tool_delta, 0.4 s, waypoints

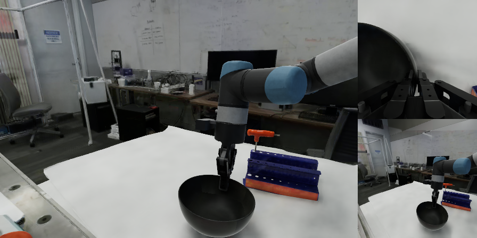R 110 332 489, -11 97 -23, 41 26 87, 6. Camera 405, -1 31 95, 100 2 0

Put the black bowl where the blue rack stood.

R488490531501500500494
